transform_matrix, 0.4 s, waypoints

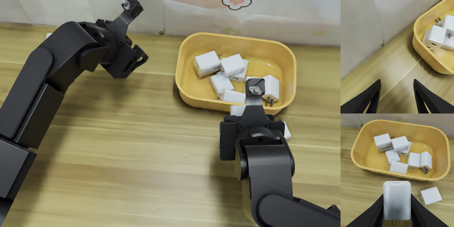R 415 -124 107, 70 9 -71, 12 -99 0, 36. L 559 91 87, 48 -46 -75, -68 -74 2, 50. Camera 124 -21 763, 41 4 -91, 9 -100 0
right matrix: 0.701 0.124 0.702 0.415 0.089 -0.992 0.086 -0.124 0.708 0.002 -0.706 0.107; gripper: 0.036
left matrix: 0.561 -0.677 0.477 0.559 -0.501 -0.736 -0.455 0.091 0.659 0.017 -0.752 0.087; gripper: 0.050

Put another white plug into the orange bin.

right matrix: 0.624 0.001 0.782 0.526 0.004 -1.000 -0.002 -0.157 0.782 0.005 -0.624 0.105; gripper: 0.021
left matrix: 0.672 -0.331 0.662 0.578 -0.232 -0.944 -0.236 0.195 0.703 0.005 -0.711 0.080; gripper: 0.055
